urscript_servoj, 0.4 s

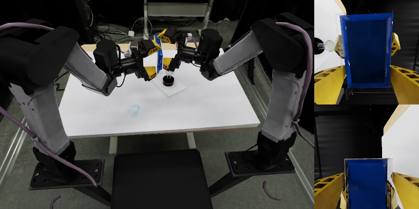R joints 24 115 53 61 -43 90, 402 -2 180, 38 93 -1, -2 0 -100, 94. L joints -26 108 39 69 46 -91, 341 14 180, 31 -95 0, 0 0 100, 86. Camera -158 59 579, 59 -6 -80, -7 -100 3
servoj([0.4231, 2.0054, 0.9200, 1.0623, -0.7590, 1.5708]) # right
rq_move(0) # right
servoj([-0.4490, 1.8829, 0.6883, 1.2081, 0.8067, -1.5878]) # left
rq_move(22) # left

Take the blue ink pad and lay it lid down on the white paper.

servoj([0.4247, 2.0054, 0.9200, 1.0579, -0.7558, 1.5708]) # right
rq_move(5) # right
rq_move(54) # left
